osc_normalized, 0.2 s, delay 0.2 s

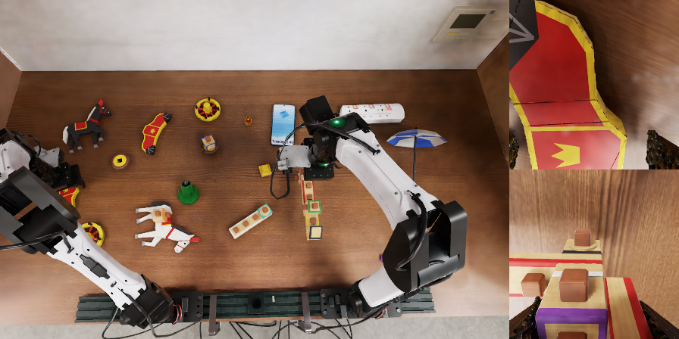R 330 -135 123, 13 4 -99, 99 2 13, 47. L 321 555 13, 0 -1 -100, 35 -94 1, 80. Camera 14 29 860, 39 -2 -92, -2 -100 1

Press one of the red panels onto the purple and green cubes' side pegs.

[0.000, 0.000, 0.000, -0.001, -0.004, 0.000, 0.97, -0.001, 0.003, 0.000, 0.002, -0.006, 0.004, 0.63]
